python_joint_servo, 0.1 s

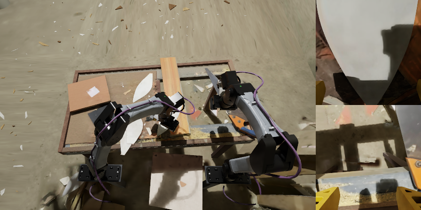R joints 8 82 69 -60 3 8, 301 -276 146, 29 -2 -96, -1 -100 2, 54. L joints -52 119 90 -59 -2 -21, 249 -2 42, 5 -1 -100, -52 -86 -1, 92. Camera -133 11 922, 49 2 -87, 2 -100 -1
right.servo_j([0.143, 1.434, 1.197, -1.049, 0.056, 0.139])
right.gripper.move(0.054)
left.servo_j([-0.911, 2.072, 1.573, -1.030, -0.030, -0.367])
left.gripper.move(0.092)

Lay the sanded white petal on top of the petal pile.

right.servo_j([0.143, 1.431, 1.196, -1.041, 0.047, 0.135])
left.servo_j([-0.912, 2.071, 1.583, -1.014, -0.034, -0.375])
left.gripper.move(0.093)
